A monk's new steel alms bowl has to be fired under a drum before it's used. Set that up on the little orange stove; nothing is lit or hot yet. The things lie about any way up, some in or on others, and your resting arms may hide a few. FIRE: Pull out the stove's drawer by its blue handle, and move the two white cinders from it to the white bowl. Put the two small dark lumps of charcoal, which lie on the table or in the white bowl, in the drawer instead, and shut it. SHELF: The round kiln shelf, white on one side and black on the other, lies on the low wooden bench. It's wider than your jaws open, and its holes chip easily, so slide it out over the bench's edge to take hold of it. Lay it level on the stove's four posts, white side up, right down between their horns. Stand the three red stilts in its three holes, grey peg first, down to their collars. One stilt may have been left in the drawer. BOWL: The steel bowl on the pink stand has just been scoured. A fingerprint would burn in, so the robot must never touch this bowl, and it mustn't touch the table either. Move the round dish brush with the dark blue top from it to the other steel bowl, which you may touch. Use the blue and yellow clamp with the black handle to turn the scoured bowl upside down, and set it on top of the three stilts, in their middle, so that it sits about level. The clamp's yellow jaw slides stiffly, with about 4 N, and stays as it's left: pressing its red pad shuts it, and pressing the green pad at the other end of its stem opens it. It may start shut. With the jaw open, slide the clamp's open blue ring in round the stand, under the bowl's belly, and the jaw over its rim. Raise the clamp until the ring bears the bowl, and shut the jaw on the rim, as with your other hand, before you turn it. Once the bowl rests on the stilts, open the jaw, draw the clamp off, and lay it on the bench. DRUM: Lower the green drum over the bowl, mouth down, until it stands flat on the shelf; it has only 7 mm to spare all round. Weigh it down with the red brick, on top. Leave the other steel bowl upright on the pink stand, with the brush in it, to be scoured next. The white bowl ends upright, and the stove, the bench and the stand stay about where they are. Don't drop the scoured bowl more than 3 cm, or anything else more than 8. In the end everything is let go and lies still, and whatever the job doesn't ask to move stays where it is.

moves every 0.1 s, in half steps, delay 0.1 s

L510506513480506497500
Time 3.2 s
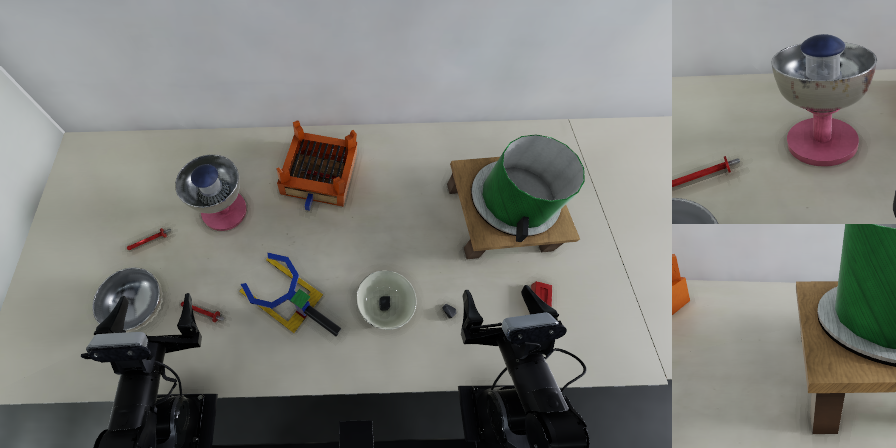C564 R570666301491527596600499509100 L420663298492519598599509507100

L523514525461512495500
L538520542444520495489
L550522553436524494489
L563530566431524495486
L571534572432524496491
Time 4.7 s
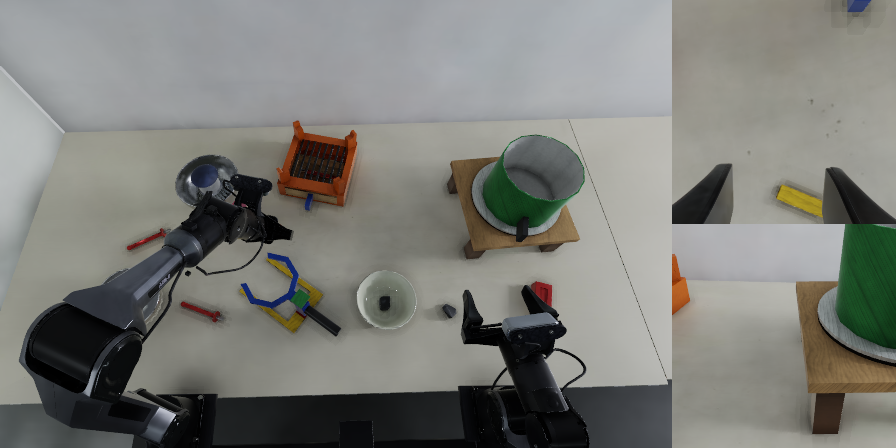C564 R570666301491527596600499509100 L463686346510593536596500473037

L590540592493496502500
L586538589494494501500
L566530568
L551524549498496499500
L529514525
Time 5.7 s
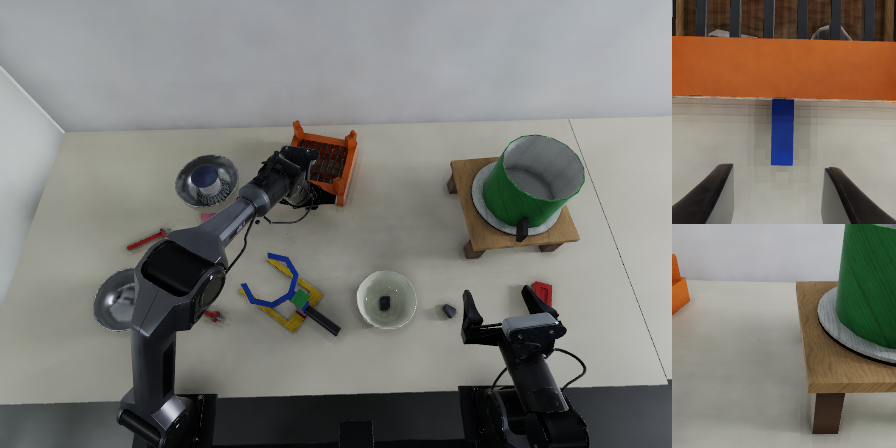C564 R570666301491527596600499509100 L480695364509594533597499476037

hold
hold
hold
L500516507
L499532514502498501500
L500546523
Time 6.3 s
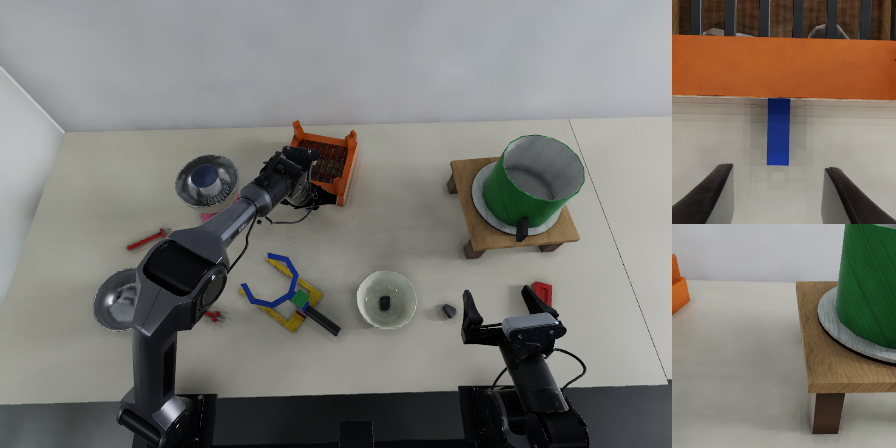C564 R570666301491527596600499509100 L480697364508594532597500476037

L504552528
L505542529505500496500
L503532525505500496500
L503520522505500496500
L503514520505500496500
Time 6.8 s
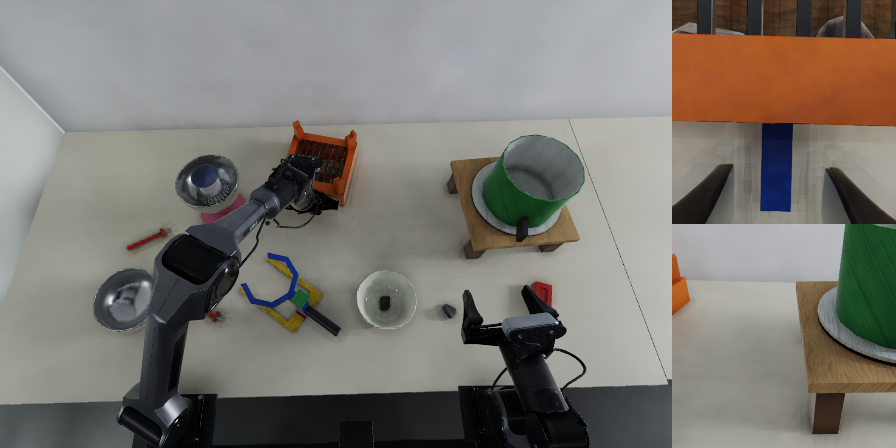C564 R570666301491527596600499509100 L481706367507594532597501476037

L501506516505500496500
L499500514
L499496512504500498464
L499496512504498498464
L497496510504498498479
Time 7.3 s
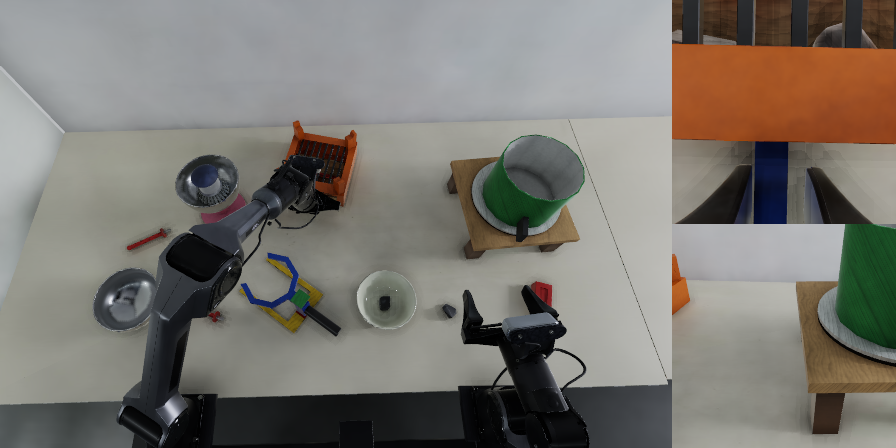C564 R570666301491527596600499509100 L481708368508594533597500477017

L497498510504500498489
L497498510504500498489
L501498508504500498489
L501498508
L500498507
L500498507
L501498506
L501498506
L501498506
L501498506
L501498506
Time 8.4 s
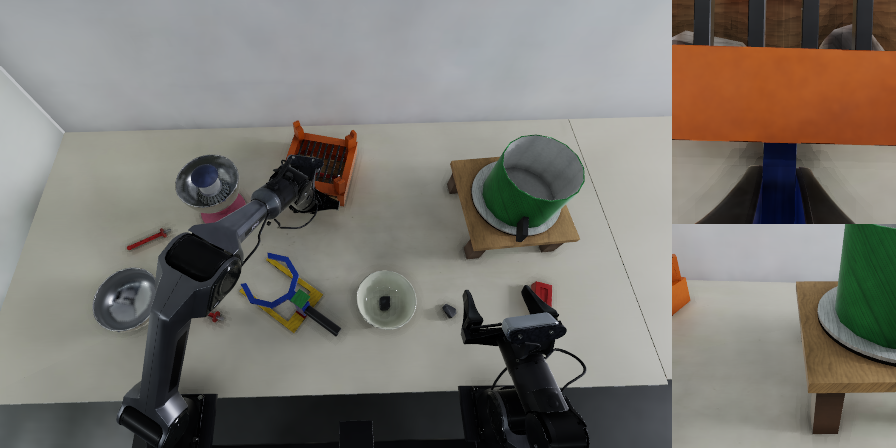C564 R570666301491527596600499509100 L481708368508594533597500477012

L501498506
L501498506
L501498506
L501498506
L501498506
L498500486
L496500466
L491502445
L486504426496502502490
L485504418493500502490
L482506415492500504490
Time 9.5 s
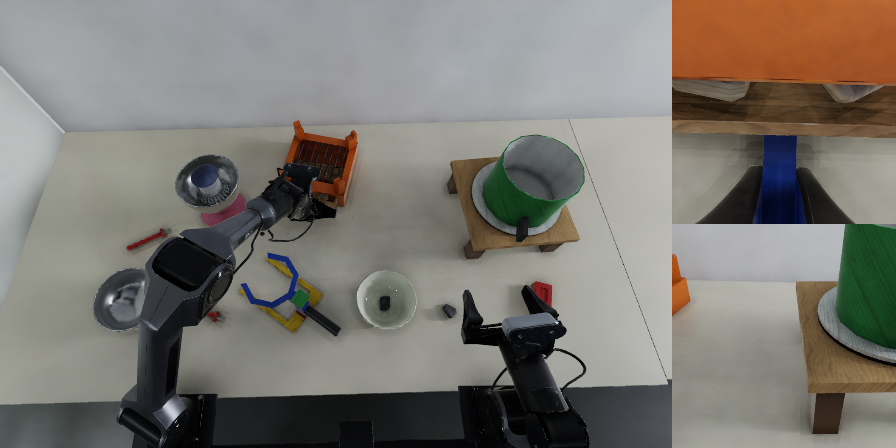C564 R570666301491527596600499509100 L479708361510592537597499476012

L482506415490498503490
L481506413490498503490
L484506419492498504490
L485506425492498504490
L491504445492496504490
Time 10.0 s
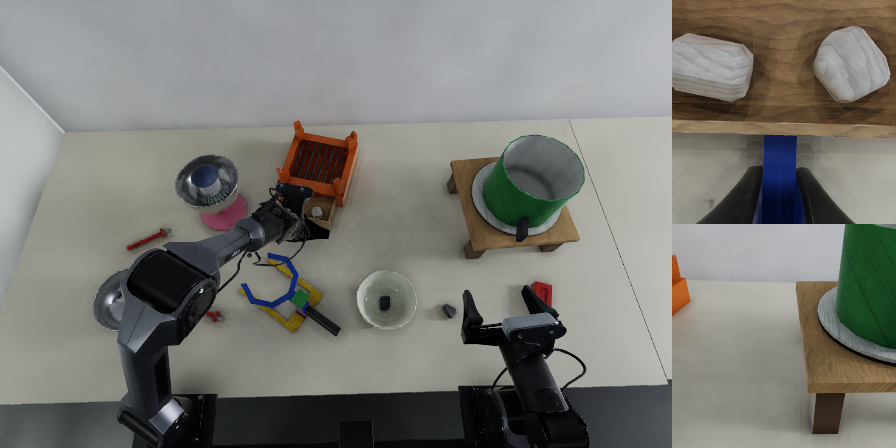C564 R570666301491527596600499509100 L476708349510592537597499475012

L494504462492496504490
L496504472492496504539
L498504473490496503539
L498504473489498504530
L495504474491498505510
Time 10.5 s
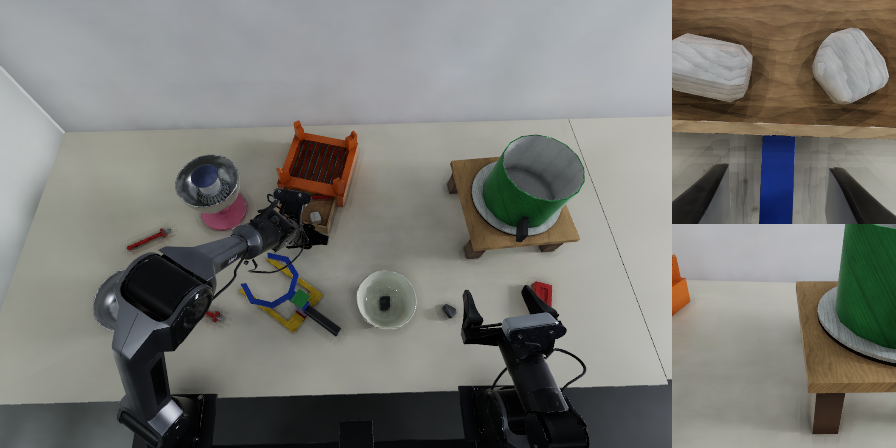C564 R570666301491527596600499509100 L476708348511592538597498476049

L494504475491498505500
L492504481494498505500
L493502490495500504500
L496502495
hold
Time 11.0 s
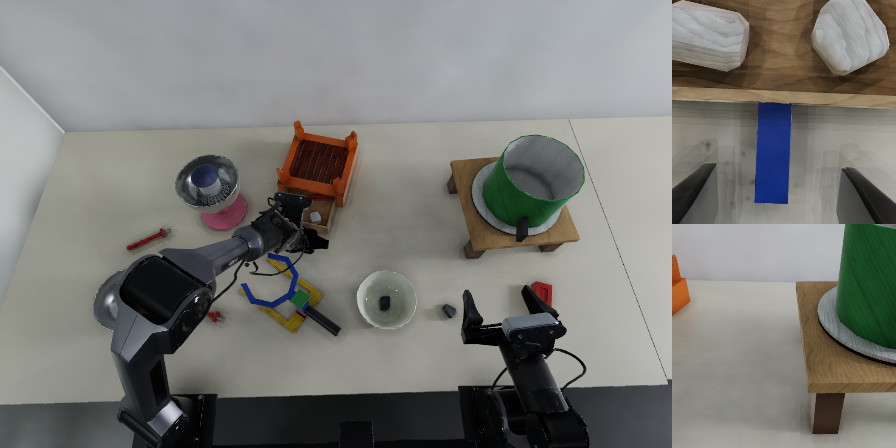C564 R570666301491527596600499509100 L475708344508594534597500477050

hold
hold
hold
L498480496
L497460488
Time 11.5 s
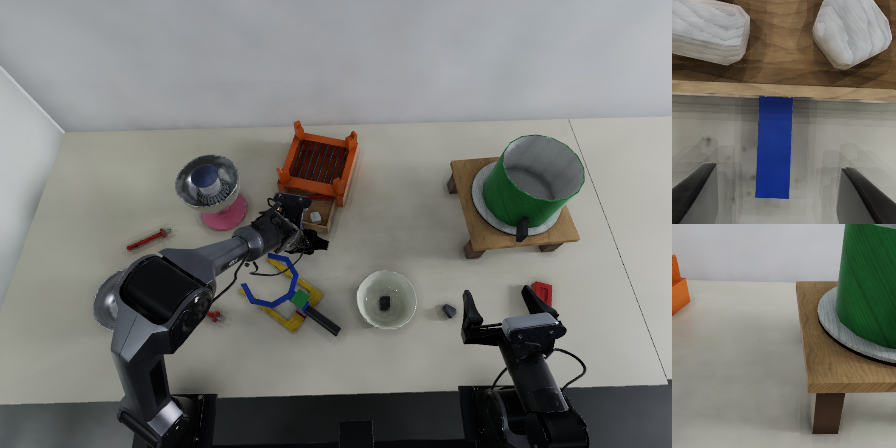C564 R570666301491527596600499509100 L475708344508594534597500476050

L494428495506502499500
L492406501510504497500
L493402520519510495500
L495404539529514492500
L496440545529514492500
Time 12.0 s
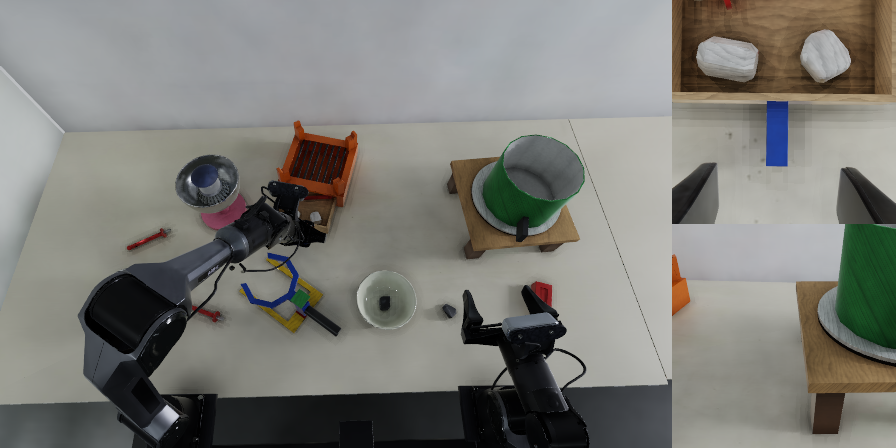C564 R570666301491527596600499509100 L475691345512590541596500471050

L499470544527514491500
L501492531518508493500
L501500518510504497500
L500500510
L500502507
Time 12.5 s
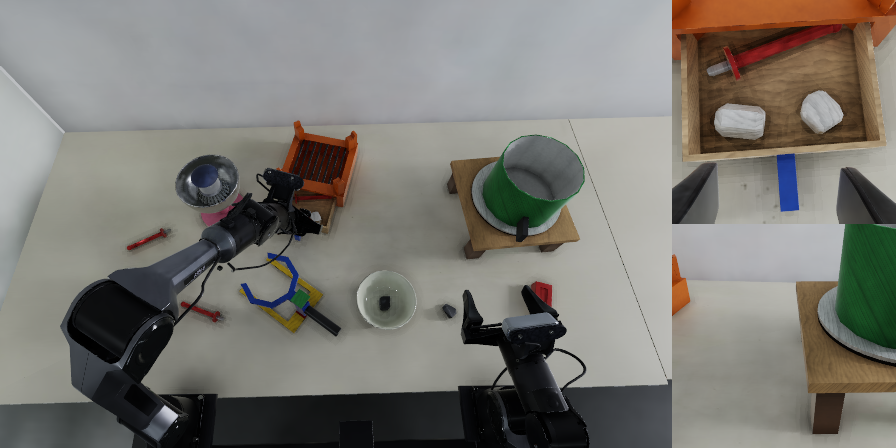C564 R570666301491527596600499509100 L475687350518585549594500465050

L500500507
L500502507
L498502506
L498502503
L499504502
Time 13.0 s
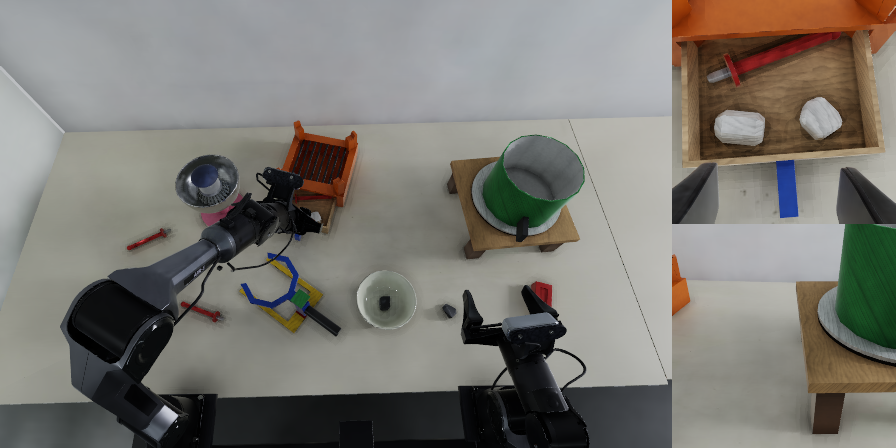C564 R570666301491527596600499509100 L475687351519584550594500466050

L500504500
hold
hold
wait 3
L503518492492496501492
L505536486485494503492
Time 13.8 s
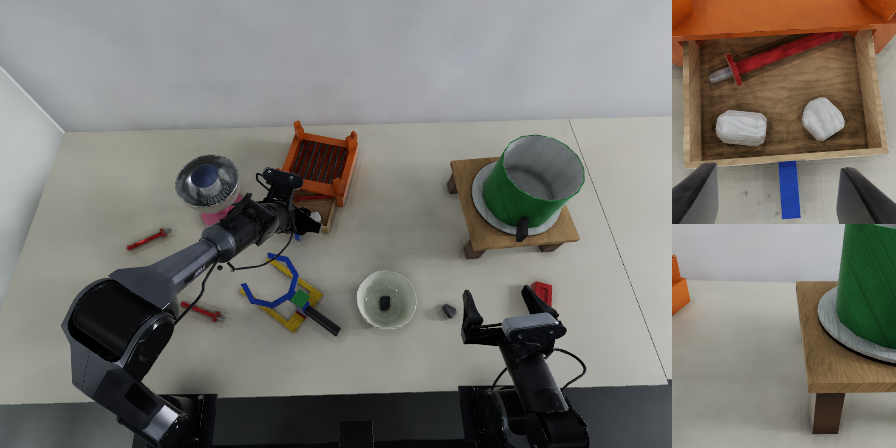C564 R570666301491527596600499509100 L475688351518585550594500466047

L506560479474488508490
L506574472467484510493
L509572479471486508500
L509566489479490504500
L506550502489494501500
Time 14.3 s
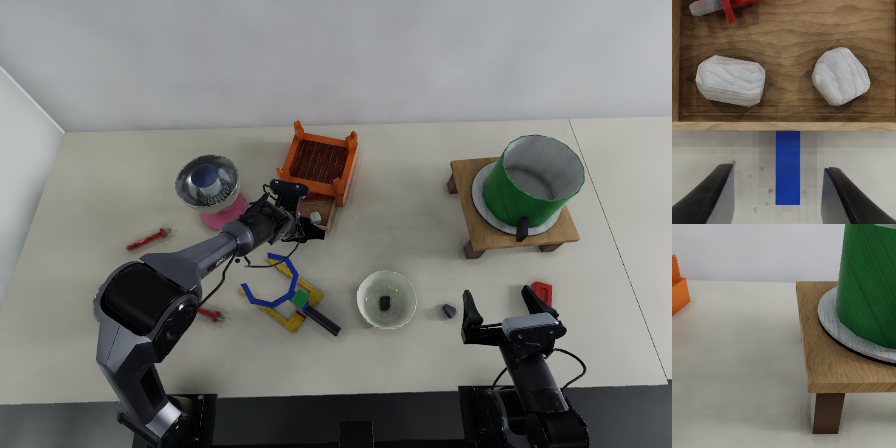C564 R570666301491527596600499509100 L475701348510592537596500474037

L505536506494496501500
L507522510
L507514513
L509504512
L505498509
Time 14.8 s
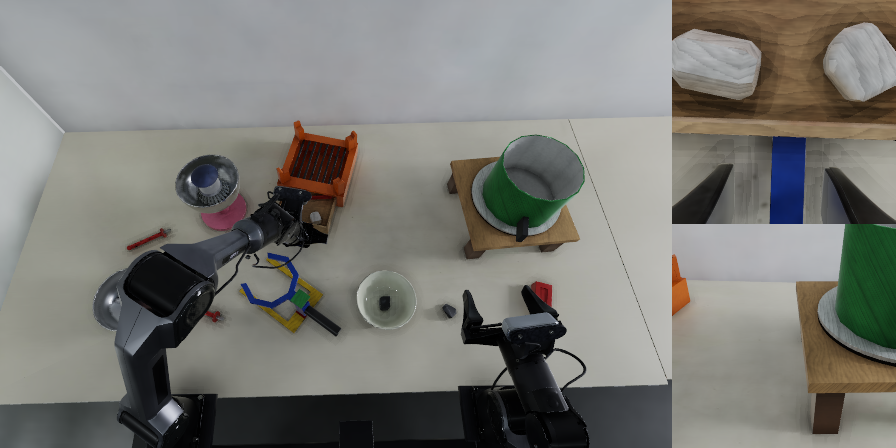C564 R570666301491527596600499509100 L475709348508594533597500476037

L505494506501500498464
L505494506501500498464
L506494505501500498480
L504494505501500498489
L504496505501500498489
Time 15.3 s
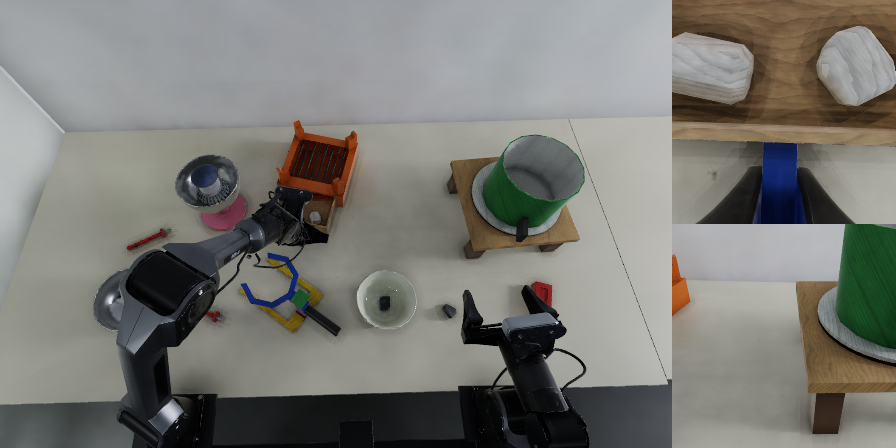C564 R570666301491527596600499509100 L476709348508594533597500475012

L503496502501500498489
L503496502
L503496502
L502496501
L502496501
L502496501
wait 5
L500498490
L500498480
L496500472
L493500470
L495500476
L498500486
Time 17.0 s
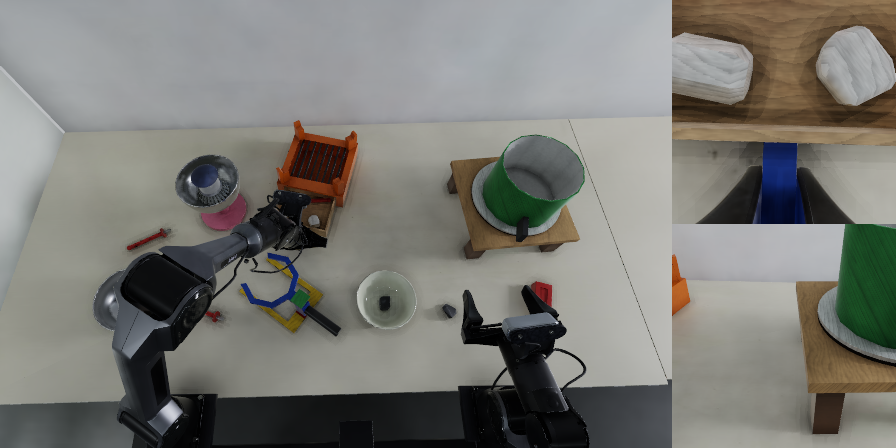C564 R570666301491527596600499509100 L475709345509594533597500475012

L500500493
L500498493
L500500493
L499500494
L501498496
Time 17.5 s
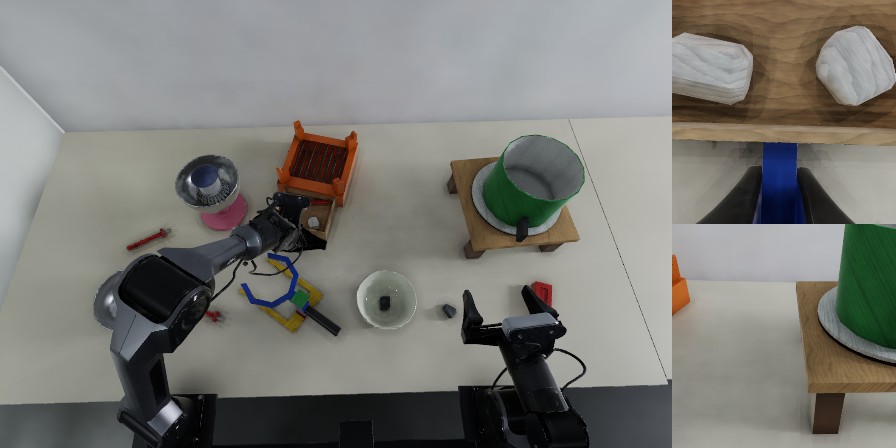C564 R570666301491527596600499509100 L475709344509594533597500475012

hold
hold
hold
hold
hold
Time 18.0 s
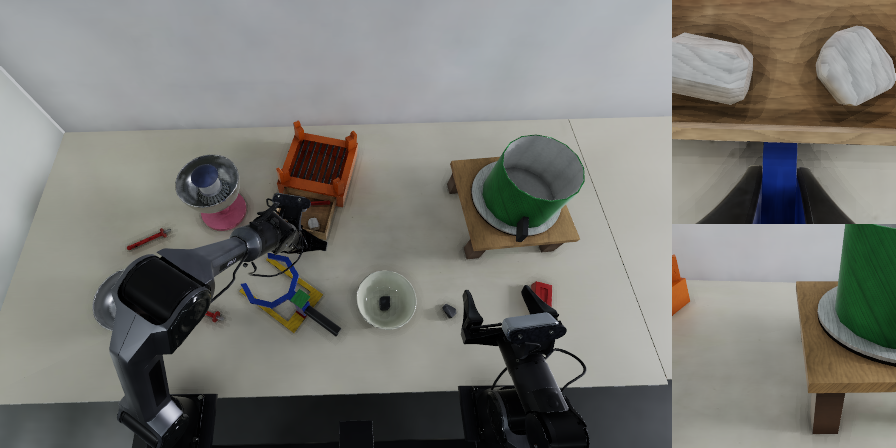C564 R570666301491527596600499509100 L475709344509594533597500476012

L499500502
L500500503
L500500503500500500514
L500500503500500500513
L500500503500502500510
L497504500
L497506498498506503500
L497506498
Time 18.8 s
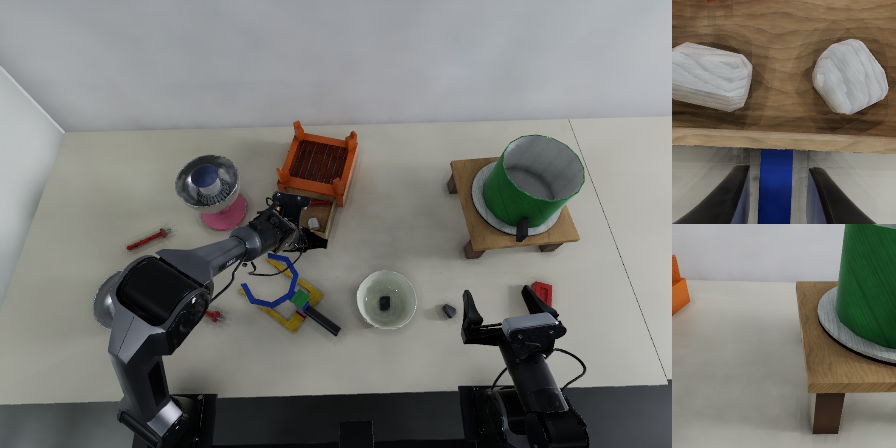C564 R570666301491527596600499509100 L475708344510593535597499476024

L496486492
L492466484
L491440483499506504500
L487428485500512507500
L490438503499534517500
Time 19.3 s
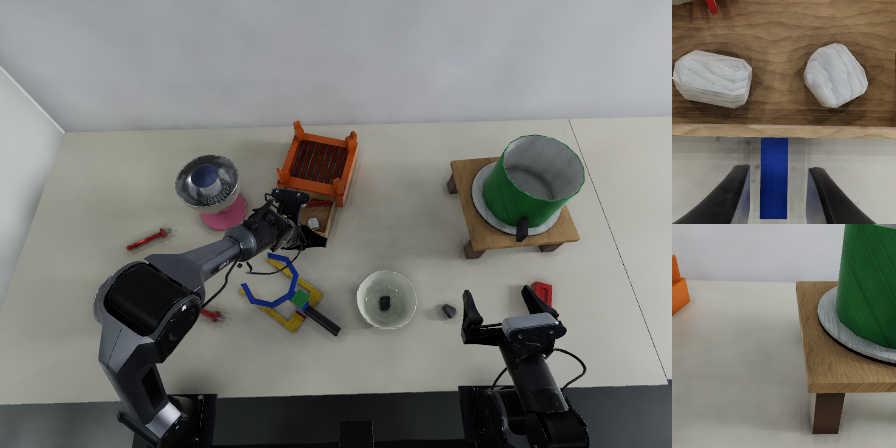C564 R570666301491527596600499509100 L475699344510593535596500472024

L494450521500552523500
L496466532502566527500
L495478536501570528500
L496492535500572530500
L496502535498572532500
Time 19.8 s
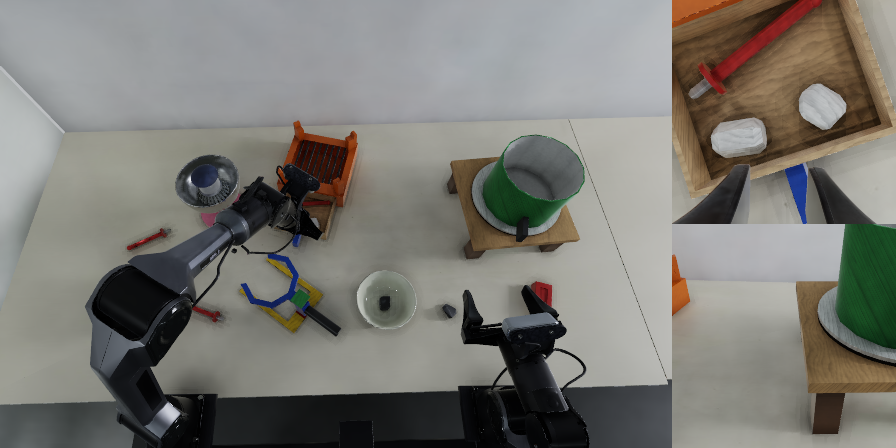C564 R570666301491527596600499509100 L475690352512593534575515435024

L496506535500572533500
L498510536501572531500
L498518536500574530500
L498522536500574530500
L495530529498562526500
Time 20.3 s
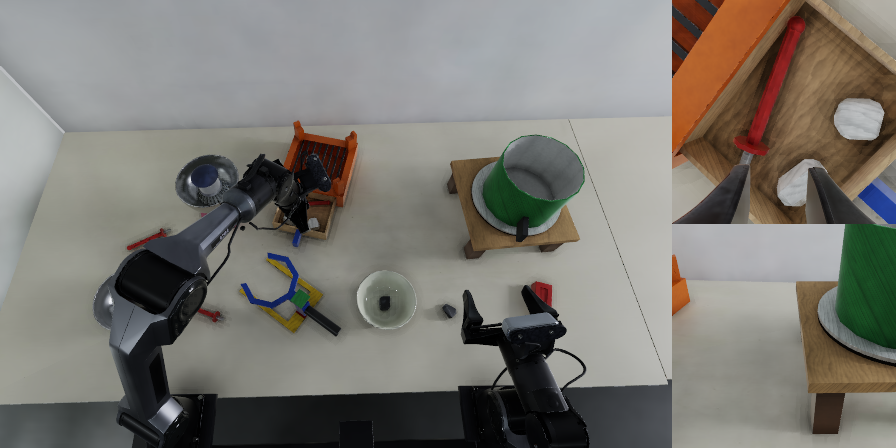C564 R570666301491527596600499509100 L476689362511594532528528408024

L496532522497552523500
L495528509496530515500
L496520499494514508500
L495514494495504504500
L495510494495500504500
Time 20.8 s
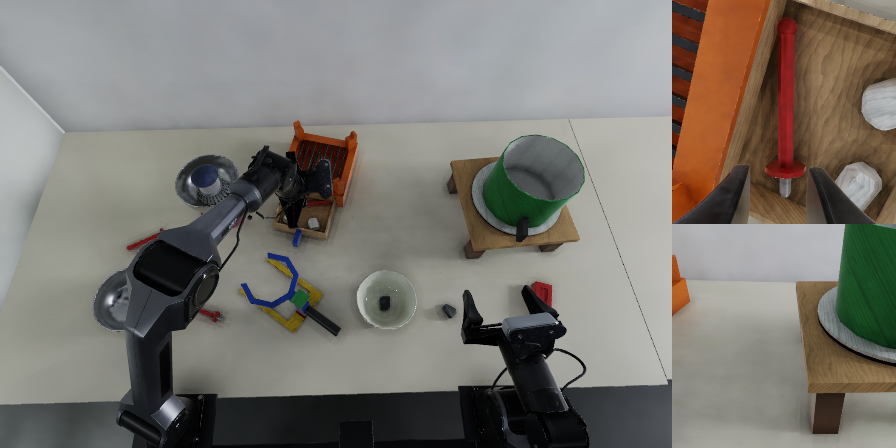C564 R570666301491527596600499509100 L476692366510595531504530405024

L495510494493500502500
L493512492493498502500
L495510494
L495508496
L497504498
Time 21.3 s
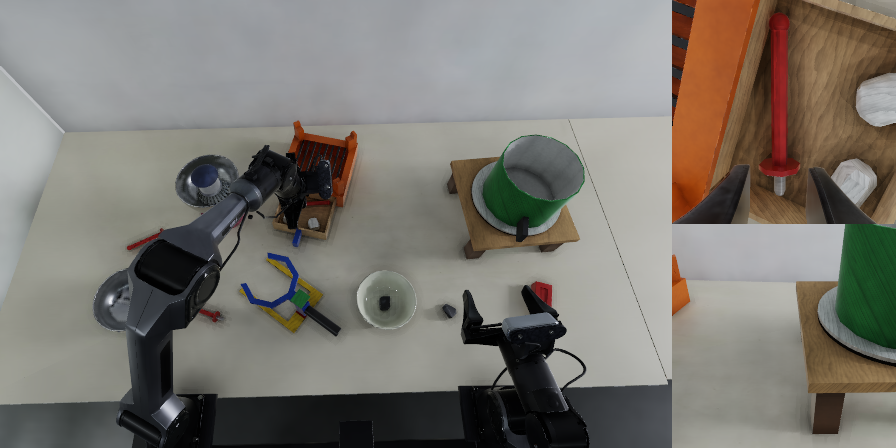C564 R570666301491527596600499509100 L475693365509595528504528404024

hold
hold
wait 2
L502516507
L503532512
L505546519501498498500
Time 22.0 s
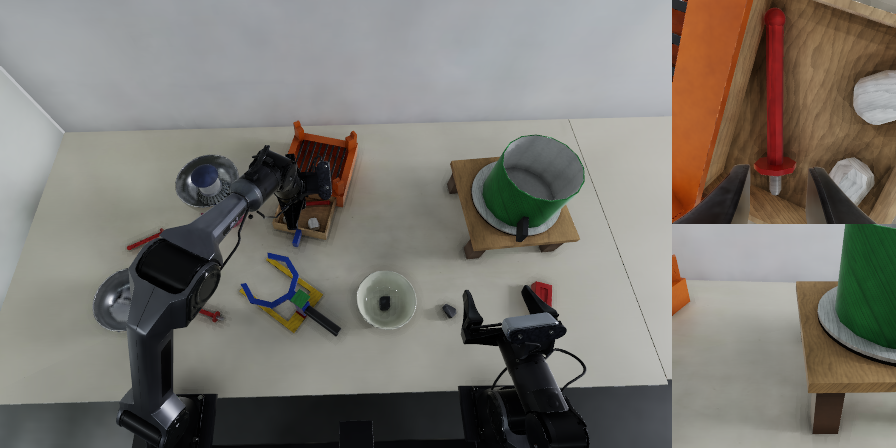C564 R570666301491527596600499509100 L475696365508596527504526404024

L507550523
L508544526505496496500
L508538526505496496500
L509528522506498499500
L507520520
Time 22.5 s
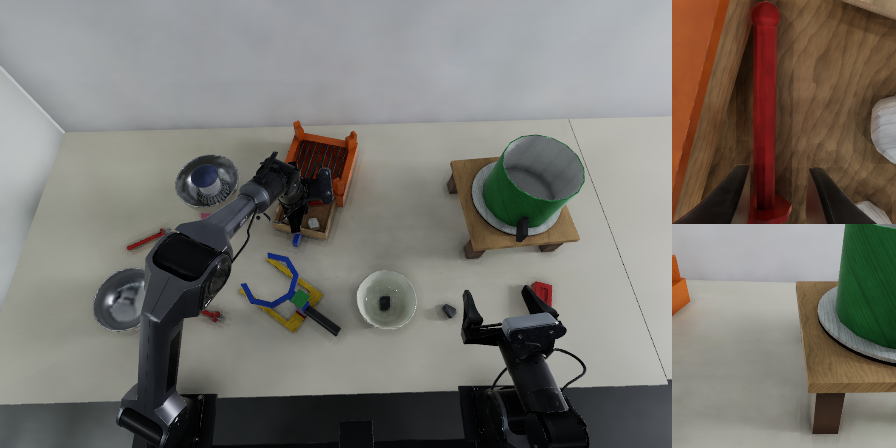C564 R570666301491527596600499509100 L475706368508596526507525404024

L506510515
L506502512506502499500
L504496511506502499477
L504496511506502499477
L503496510506502499490
